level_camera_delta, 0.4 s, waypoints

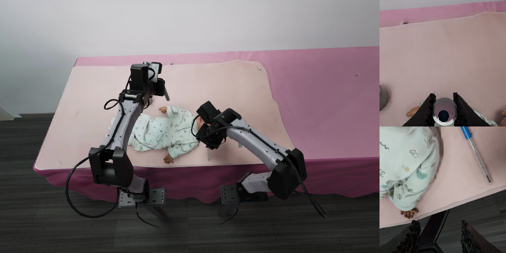R 59 794 382, -26 96 11, 82 28 -50, 38. L -127 662 614, 32 54 78, 94 -14 -30, 18. Camera 941, 0 86 51, 100 0 0

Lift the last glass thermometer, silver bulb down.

R531540478551456456501 L375541517491455503494
